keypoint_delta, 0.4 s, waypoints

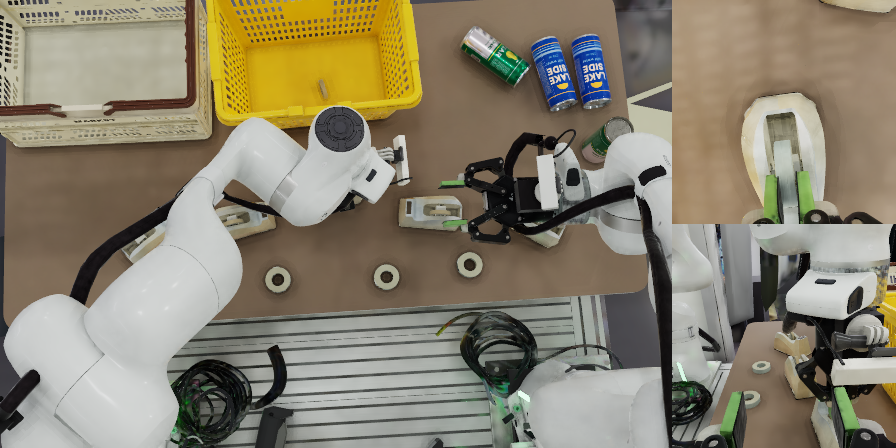R 173 1204 235, -100 0 -6, -6 0 100, 59. L -2 1348 302, 0 100 0, 22 0 -98, 11. Camera 1420, -1 99 17, 100 1 0

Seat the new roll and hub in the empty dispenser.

R527501501497491543502507454 L500499500503500489498500512
